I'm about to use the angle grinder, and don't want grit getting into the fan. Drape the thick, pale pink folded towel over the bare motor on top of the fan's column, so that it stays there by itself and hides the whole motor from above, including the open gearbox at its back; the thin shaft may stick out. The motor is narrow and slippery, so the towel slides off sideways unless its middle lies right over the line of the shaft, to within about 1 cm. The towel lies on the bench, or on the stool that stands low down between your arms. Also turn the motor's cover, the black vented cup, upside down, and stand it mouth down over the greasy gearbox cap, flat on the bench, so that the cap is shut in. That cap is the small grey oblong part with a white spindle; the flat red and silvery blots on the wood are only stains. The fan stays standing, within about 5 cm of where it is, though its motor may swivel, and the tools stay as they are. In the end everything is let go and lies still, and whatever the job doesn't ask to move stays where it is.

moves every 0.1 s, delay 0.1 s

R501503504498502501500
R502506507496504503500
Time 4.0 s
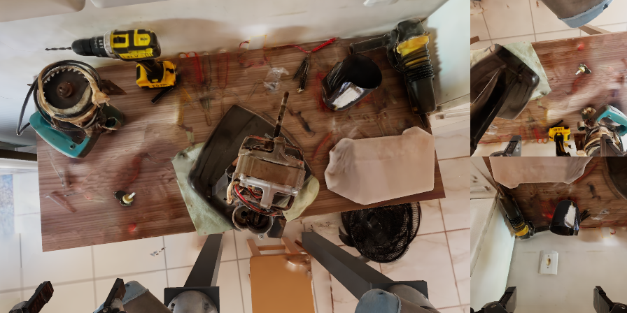C584 R598577252497553585400501496088 L450582218497588548400498498087

R504517521490510506500
R505526533485516509500
R500542550479524510492
R494555563476530510492
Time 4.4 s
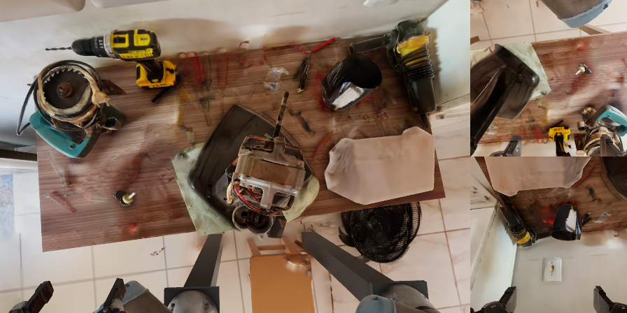C584 R599581256500559580400496503088 L450582218497588548400498498087

R484567570475536508487
R477575573476540505487
R473579571478544503490
R472582568479547501491
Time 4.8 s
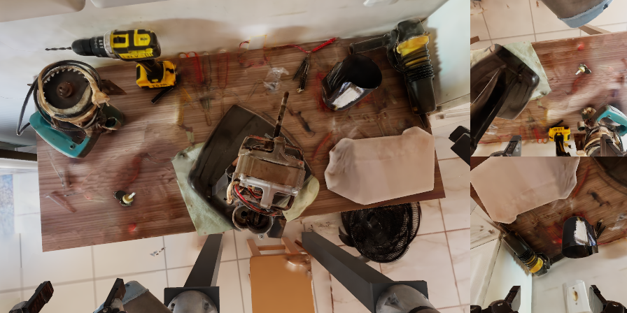C584 R597596271515576563406492532077 L450582218497588548400498498087

R473582567481549499490
R474580567481551499491
R474578569483551498490
R474576570483551498491
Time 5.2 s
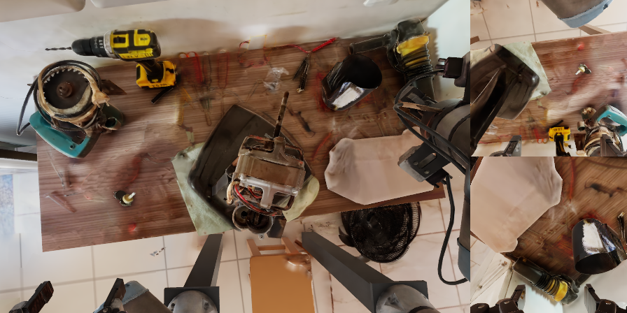C584 R590615288535585538426500568068 L450582218497588548400498498087

R475569564486547497492
R477563557487542496493
R482549543490533496500
R487538531493525496500
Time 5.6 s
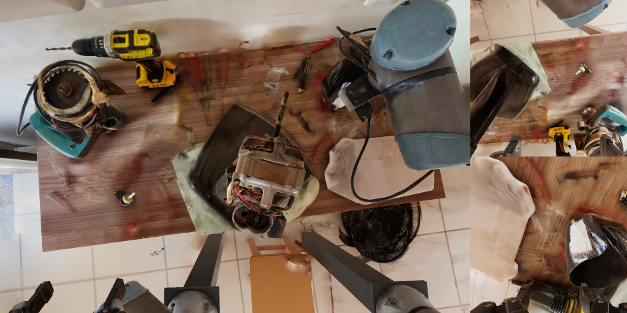C584 R584632303546588510458511590059 L450582218497588548400498498087

R492524519496516497500
R495514511498509498500
R497507506499505499500
R499503503
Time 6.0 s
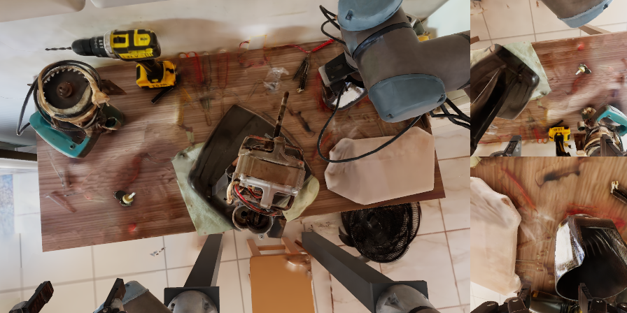C584 R582639309550587498474517595058 L450582218497588548400498498087

R499502502
hold
hold
hold
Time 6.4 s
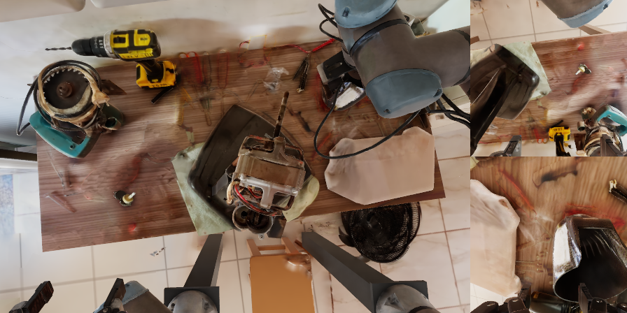C584 R582640309550587497476517595058 L450582218497588548400498498087

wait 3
R502502500
R503504500
R507511500
R511517499
R515524499
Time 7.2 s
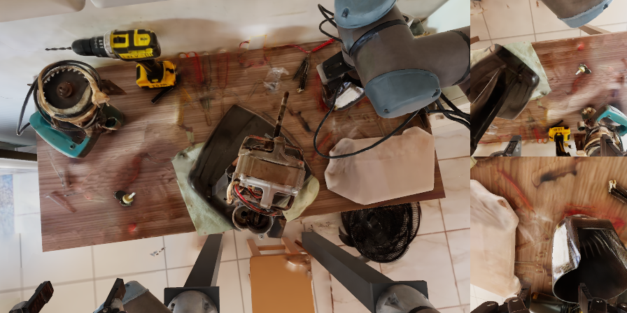C584 R582641310550587498475517595058 L450582218497588548400498498087

R518529499
R518530499
R518529499
R515523499
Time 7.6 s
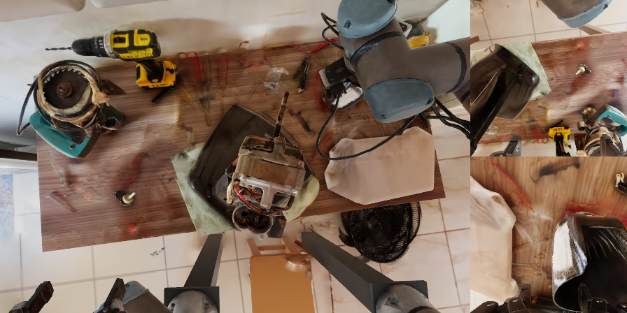C584 R585647310549587498475517596058 L450582218497588548400498498087

R512518499
R508512499500500500460
R505507500500500500460
R503504500500500500460
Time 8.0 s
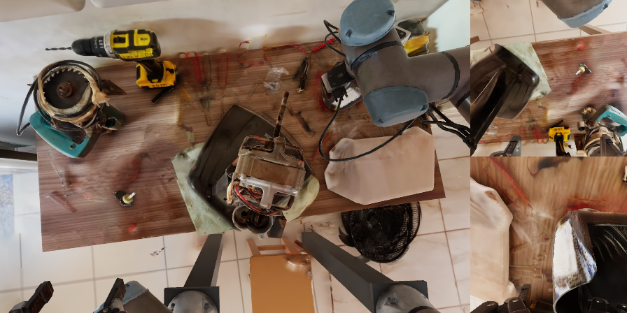C584 R588652310549587498475517596058 L450582218497588548400498498087

R502502500
R502502500500500500460
R502502499499500500472
R501501499499500500482
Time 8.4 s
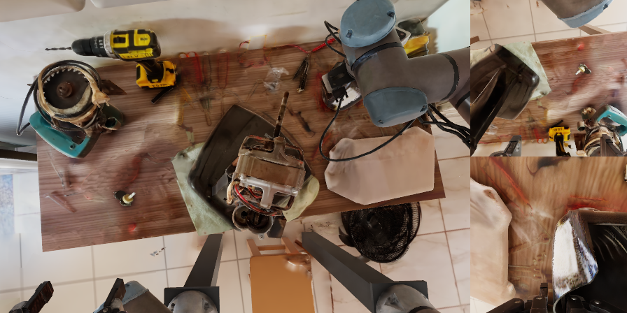C584 R589652310549587498475516596018 L450582218497588548400498498087

R501501499500500500482
R500500499500500500493
R500500499500500500493
R500500500500500500493
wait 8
R500493497 L501502499499501500500
R500487495 L502504498498503501500
R501470486 L506511495496507501500
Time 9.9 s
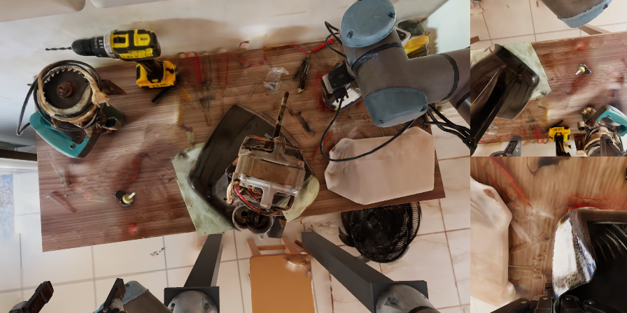C584 R589652309549587497475517595007 L450582218498588548400498498087

R501454478 L509517493493511502500
R496447457501502506493 L513524491491516502500
R490447438501503512493 L516529489489519502500
R483453420501504517493 L518532488489522502500
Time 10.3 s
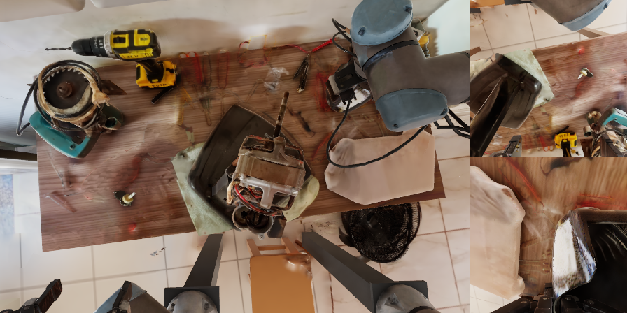C584 R589644304548588497475517595007 L452586216500590544400497506087

R478459408501505521493 L519533487489523501500
R472467401501505522493 L520532487489524500500
R467473398502505523493 L520532487490524498500
R462479397502505524493 L520530488491524497500
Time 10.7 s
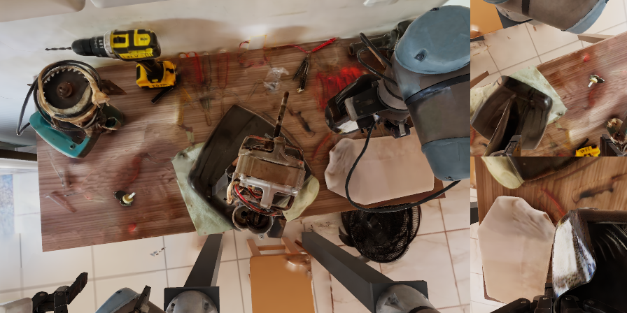C584 R584634283534594496477513596007 L456593213507594535403497525087

R458484397503504524493 L520529488492524496500
R454489398503503524493 L520528489493524495500
R450493399503503524493 L520527490494524494500
R447497401504502525493 L520525490495524493500
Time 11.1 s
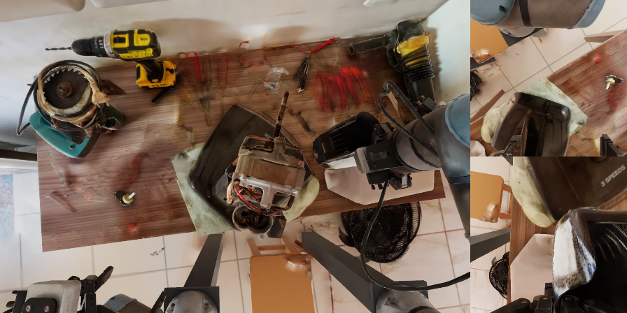C584 R575630259514599496478507597007 L461600210515595526410503544087

R444501402504502525493 L520524491496524492500
R441505404503501526493 L519522492498524491500
R438509406503501527493 L519521492499524490500
R434513410502500529493 L519520493500523490500
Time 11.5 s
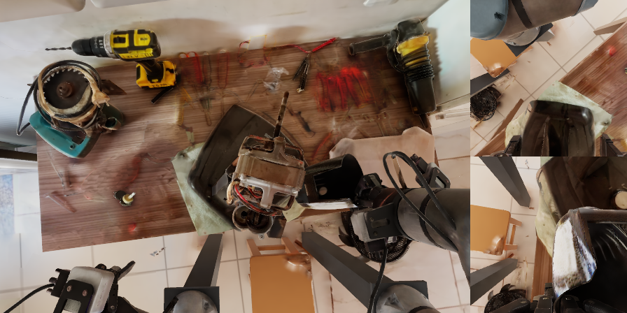C584 R562630235493600499479500598007 L466606208526595518421510561087

R430516413501500530493 L518518494501523489500
R424518420500500533493 L518517495503522488500
R418520426498500535493 L518515496504522488500
R411520440495500537493 L517514497506521487500
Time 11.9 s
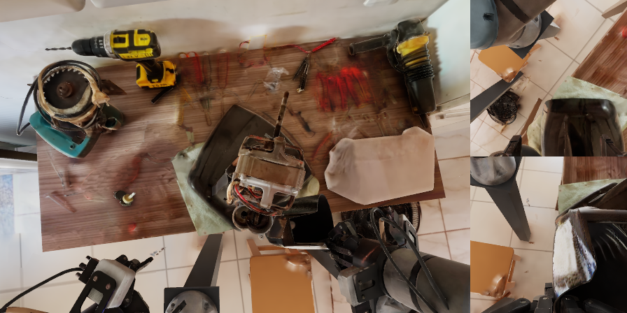C584 R545634214469595500481494598007 L470611206537592513436516575087

R406520451492500539493 L517512498507521487500
R408519465490500538493 L516511499509520486500
R411518475488499537493 L515509500510519486500
R420517480487498534493 L514508501511518486500
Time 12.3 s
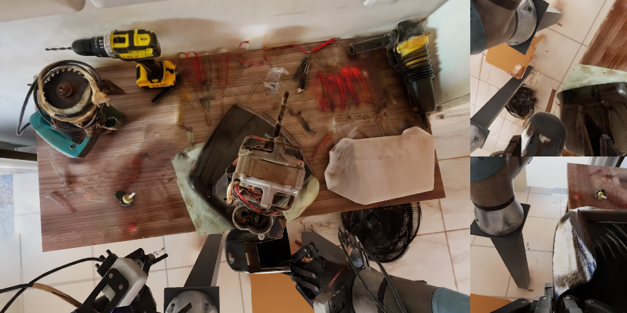C584 R523639202441581495483494598007 L474614206549587510452518586087

R428517483486498531493 L513506501512517486500
R442515483486497527493 L511505502512515487500
R453514484487497523493 L509504502511513488500
R467510486490497517493 L506503502509510491500
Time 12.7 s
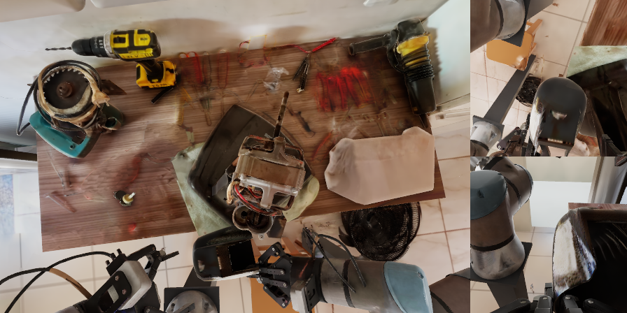C584 R505644198422561486483500598007 L477615206560579510466514593087

R477508489493498513493 L505502502507507493500
R486504492495498508493 L503501501505505496500
R492502495497499505493 L502501501503503497500
R496500497
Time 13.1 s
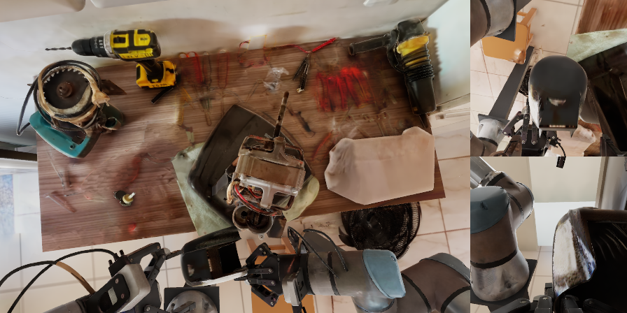C584 R499646195416550481480505598007 L479616206565575511474509596087

R498500498
hold
hold
hold
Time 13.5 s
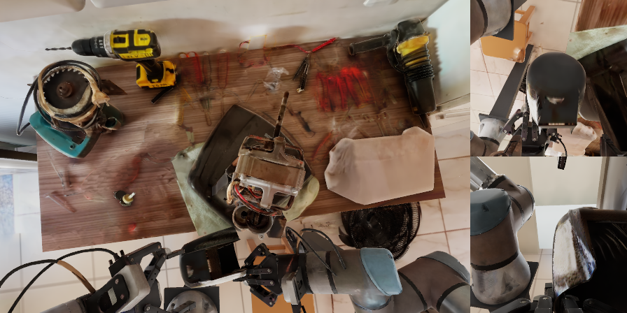C584 R498646195415549480480506598007 L479616206567574511475509596087

hold
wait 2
L502502500
L504505500
L510512501
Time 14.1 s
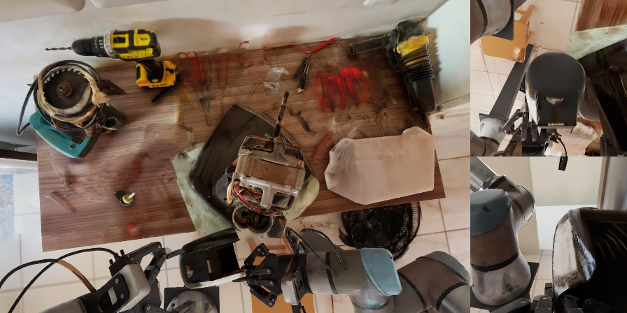C584 R498646195415548480480506598007 L479616207567574511475509596087

L515519501
L522526502
L526532503
L527532503
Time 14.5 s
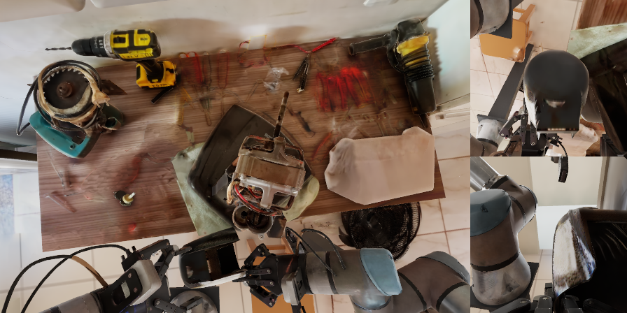C584 R498646195415548480480506598007 L482620207567574511475509596087

L526531503
L520524502
L516519502
L510512501500500500460
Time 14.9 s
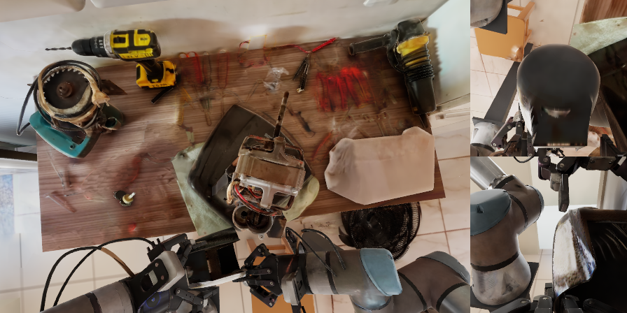C584 R498646195415548480480506598007 L488627208567574510475509596087

L506507501500500500460
L503504500500500500460
L501502500
L500501500500500500460
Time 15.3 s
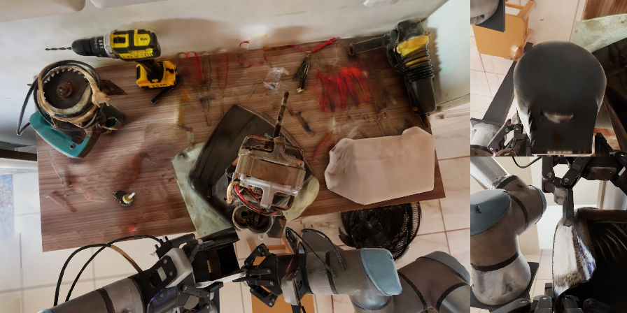C584 R498646195415549480480506598007 L490630208567574511475509596073

L500500500500500500460
L500500500500500500460
L500500500500500500460
hold
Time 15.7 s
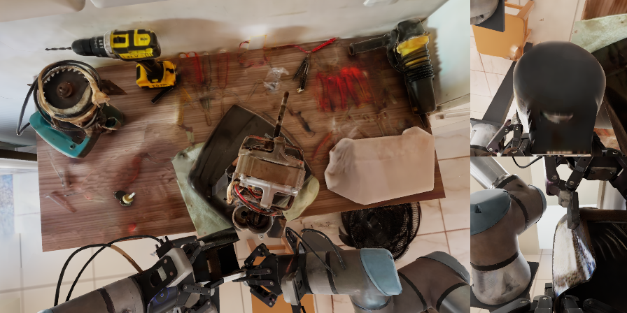C584 R498646195415549480480506598007 L490630208567574511475509596068

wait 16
R500499500500500500514
R500499500500500500513
R500499500500500500513
R500499500500500500513
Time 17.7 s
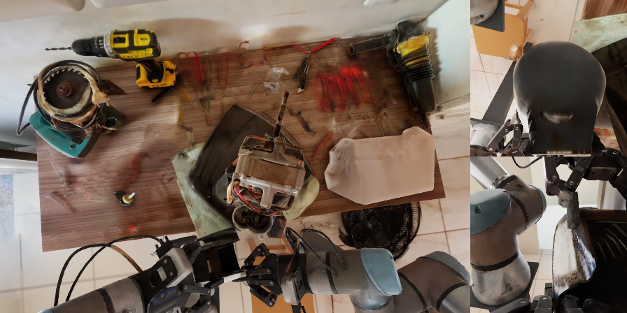C584 R498646195415548480480506598012 L490630208567574511475509596068

hold
hold
hold
hold
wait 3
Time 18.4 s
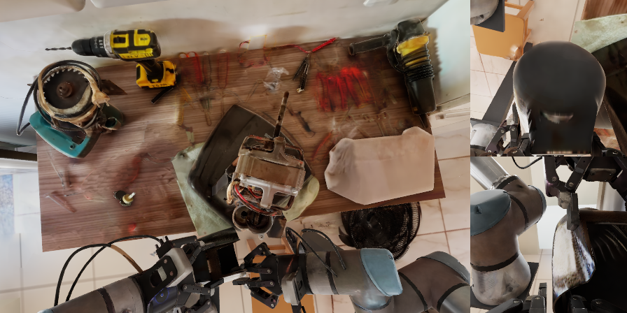C584 R498646195415549480480506598020 L490630208567574511475509596068

hold
R501499500500500500519
R503498501500500500519
R514492503500500500519
R524486505500500500519
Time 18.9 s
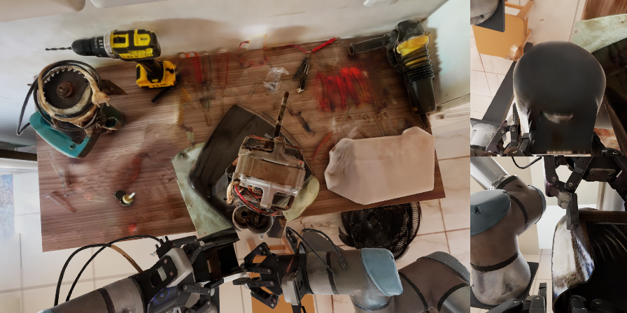C584 R499646195415549480480506598027 L490630208567574511475509596068

R532481507500500500505 L491503504500501506490
R537478508 L482505509500503512490
R534473518500506497495 L464510518500507524490
R530469527500512494495 L449513526500510533490
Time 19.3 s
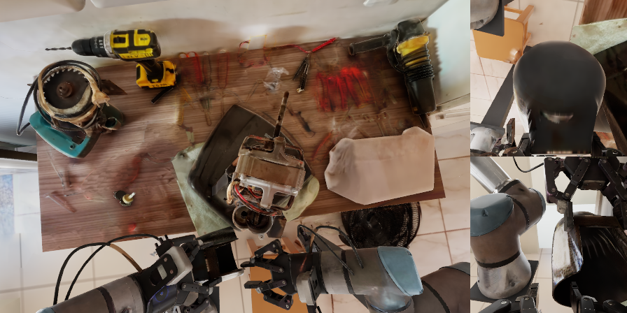C584 R505642197415549480480506598039 L488631209563577510475508597068

R525458541500521491487 L436516532500512541490
R520449553500529490487 L428518536501514547490
R519435560500537492483 L423518538501515550490
R518425564501542496484 L421517539501516551490
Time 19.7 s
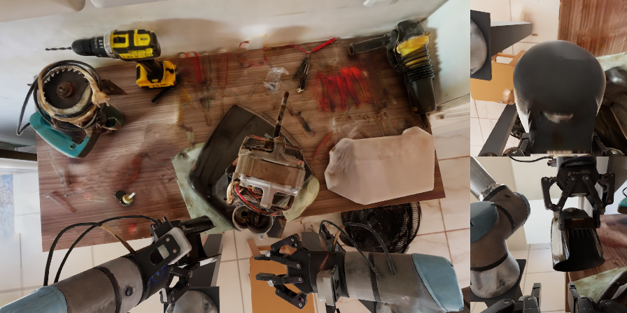C584 R512633206417555492495507600030 L474635216537593505482501598068

R519413562501545502484 L420517541500516552490
R521405559501546507485 L419516541500516552490
R522399551501544512486 L420515542500516551490
R524396544502542516487 L422514541501516551490
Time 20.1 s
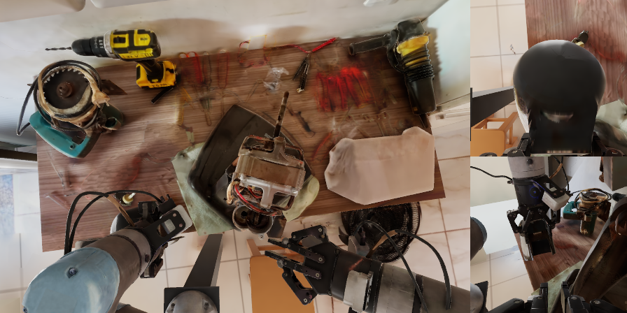C584 R516614221420556522531506595015 L455640225495600503496497600067

R523403534502536518489 L430512538501514546490
R522412525502531519490 L438511534501513541490
R517430517502523516495 L452509526500510532490
R513447511502517513495 L464506520500507524490
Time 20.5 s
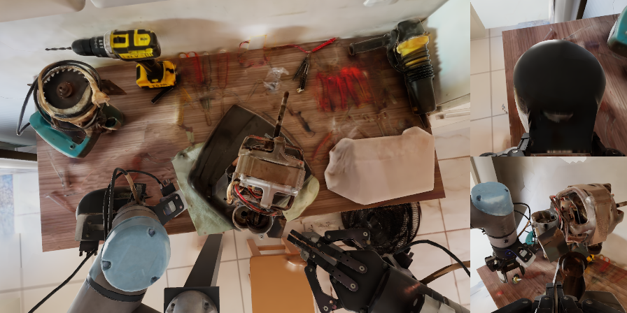C584 R521591230425545548558511581003 L437644234458590506509498600067

R508465506501511509500 L477504513500505515490
R505479503501506505500 L487502508500503509490
R503488501501503503500 L493501504500502505490
R501494500 L497500502
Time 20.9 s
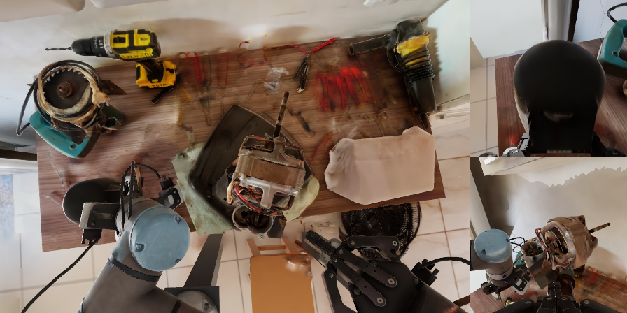C584 R524581232427538557566516574000 L430645237444583508514500599067

R500497500
R500498501
hold
hold
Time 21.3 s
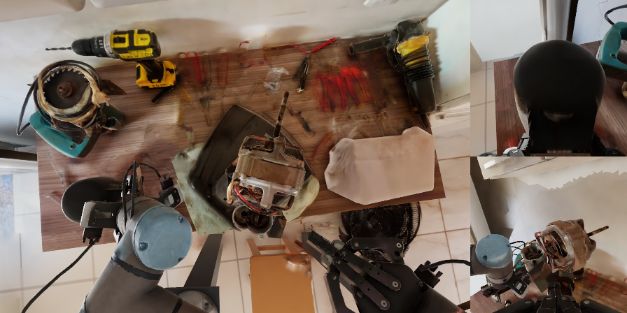C584 R524580232427537557566516573000 L430645238443582508515500599067

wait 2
L500507500
L500514500
L500531500
L500546500
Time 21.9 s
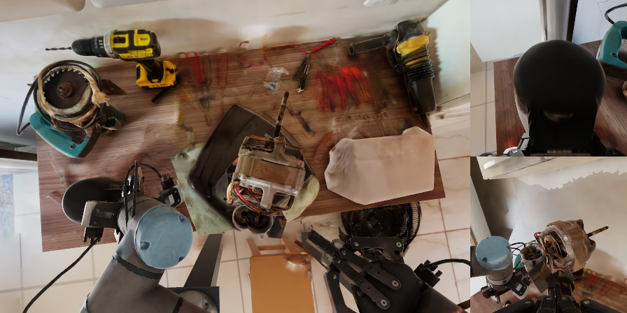C584 R524580232427537558566516573000 L430646238443582508515500599067

L500553500
L500555500
L500550500
L500544500
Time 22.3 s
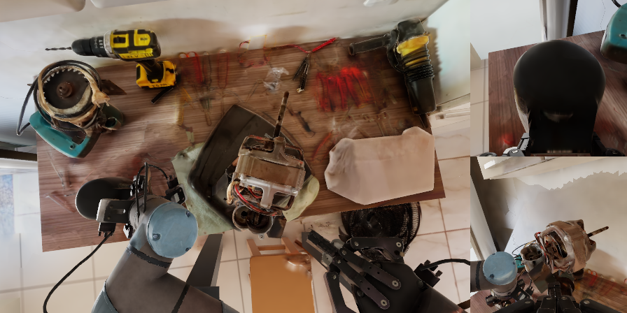C584 R524580232427537557566516573000 L430658238443582508515500599067

L500534500
L500525500
L500517500
L500511500
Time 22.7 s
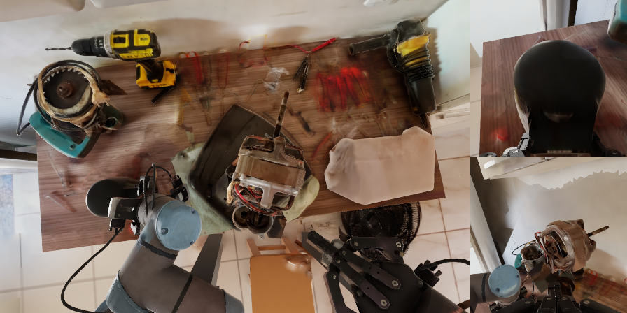C584 R524580232427537557566516573000 L430667238443582508515500599067

L500506500
L500503500
hold
hold
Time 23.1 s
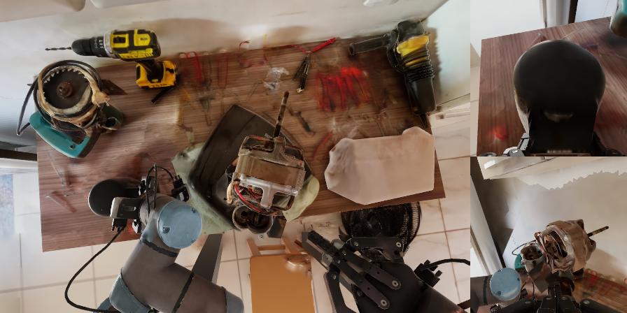C584 R524580232427537557566516573000 L430669238443582508515500599067

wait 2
L500502500
L500503500
L500503500500500500520
L500503499500500500520
L500502499500500500520
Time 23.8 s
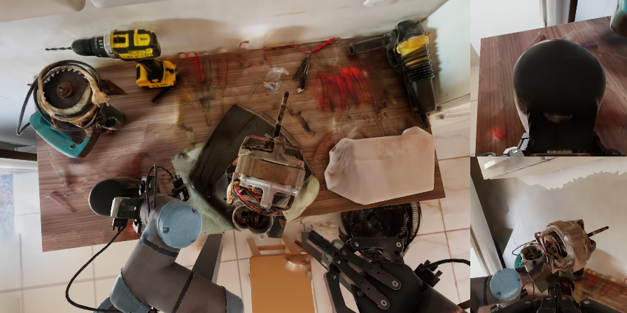C584 R524580232427537557566516573000 L430669238443582508515500599067

L500501499500500500520
L500501499500500500520
L500500500500500500505
hold
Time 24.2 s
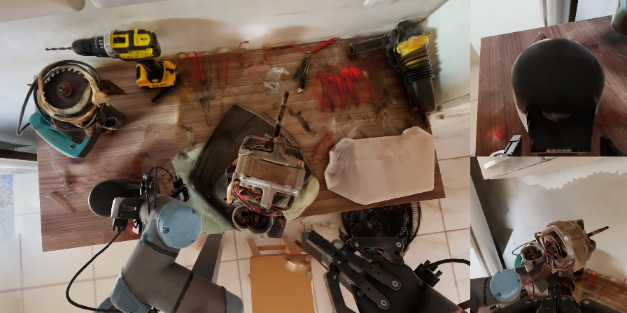C584 R524580232427537557566516573000 L430670237443582508515500599087

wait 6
L504495500
L507490499
L518474498
L527459496
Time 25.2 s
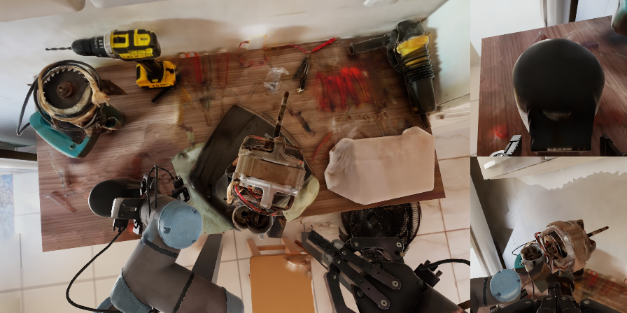C584 R524580232427537557566516573000 L430669237443582508515500599087

L518440490503498495500
L505425483506497490500
L485415473508494487500
L470411465509493485500
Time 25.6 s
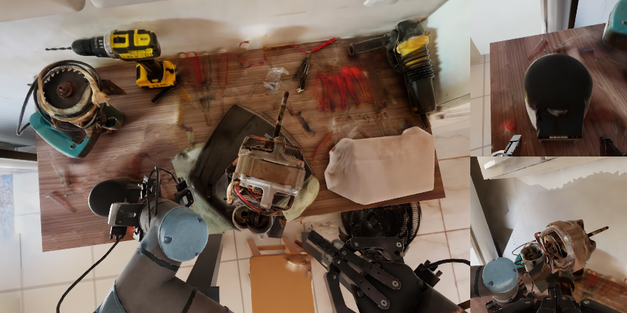C584 R524580232427537557566516573000 L435656235446583509513498599087

L457410458508489487500
L449412454506485490500
L445414452503483493500
L443415451502481495500
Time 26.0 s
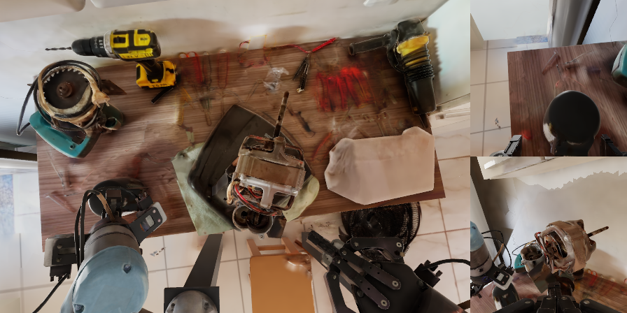C584 R524580232427537557566516573000 L426635227454588510504491599087

L449423454501482496500
L455431457502484497500
L466447465502488498500
L475460473502491498500
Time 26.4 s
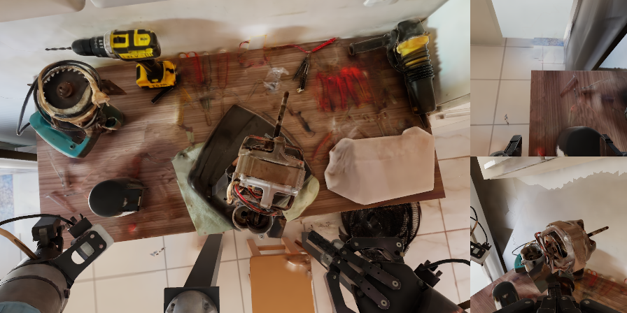C584 R524580232427537557566516573000 L413616216456590505489490599087

L485474482501495499500
L491485490501497499500
L496492495
L498496498
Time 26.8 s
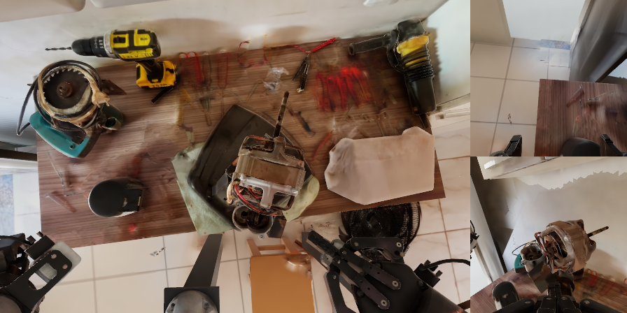C584 R524580232427537557566516573000 L409609210457590503483489598087

L499497499
L499498499
hold
hold
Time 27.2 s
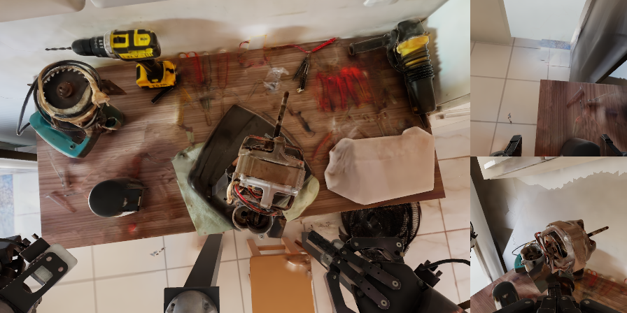C584 R524580232427537557566516573000 L408608210457590503483488598087

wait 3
R499500500
R498500500
R497500500
R497499500
R496499501
R496498501
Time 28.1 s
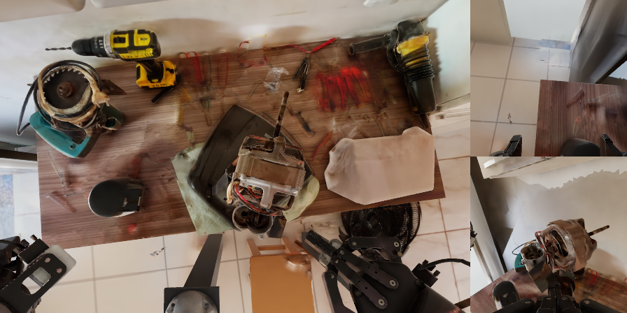C584 R524581232427538557566516573000 L408608210457590503483488598087

R496498501
R496498501
R497498501
R497499501
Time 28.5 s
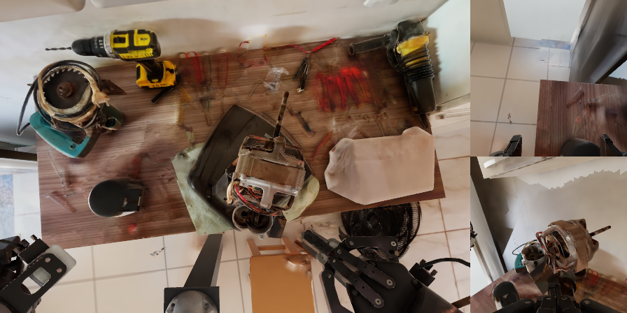C584 R523581232427538557566516573000 L408608210457590503483488598087

R497499501
R496499501
R496498501
R496498501
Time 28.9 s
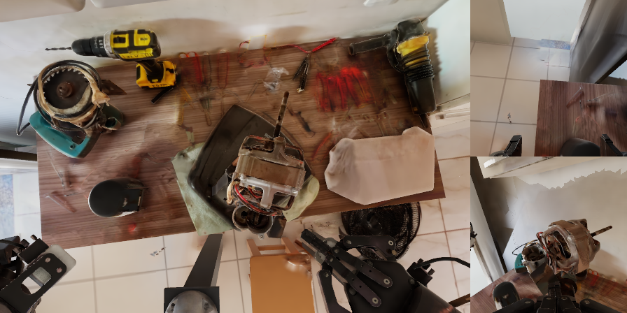C584 R522581233427538557566516573000 L408608210457590504483488598087

R496498501
R496498501
R496498501
R497498501
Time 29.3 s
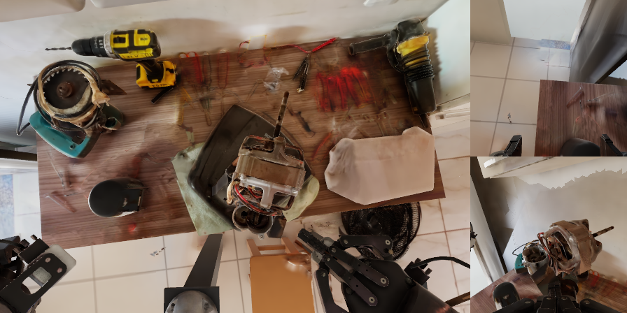C584 R521581233427538557566516573000 L408608210457590503483488598087

R497498501
R496498501
R496498501
R496498501
